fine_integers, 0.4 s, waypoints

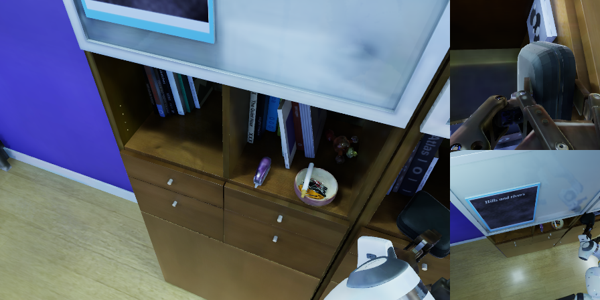R 725 -335 53, 79 -58 -21, -17 12 -98, 46. Camera 238 -19 756, 63 23 -74, 33 -94 0
72459,-33514,5345,-9409,18530,-15009,4608

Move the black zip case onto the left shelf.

59310,-32299,5800,-9260,18336,-15237,592
